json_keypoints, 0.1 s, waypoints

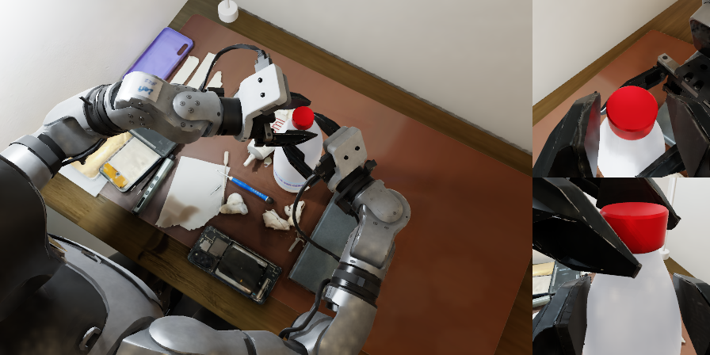R 348 -130 195, 39 92 -8, 92 -39 1, 56. L 348 -136 237, 55 -75 -36, -81 -59 -1, 46. Camera 88 -199 755, 29 14 -95, 45 -89 1
{"right": {"points": [300.7, -240.1, 205.1, 312.7, -115.1, 195.2, 382.9, -145.2, 195.8]}, "left": {"points": [281.5, -46.3, 279.7, 321.5, -155.8, 236.2, 374.4, -117.1, 236.9]}}

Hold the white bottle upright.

{"right": {"points": [294.9, -237.4, 204.5, 332.5, -122.5, 194.3, 364.9, -138.8, 194.2]}, "left": {"points": [266.6, -58.1, 282.4, 327.5, -157.9, 239.8, 372.1, -109.1, 240.2]}}
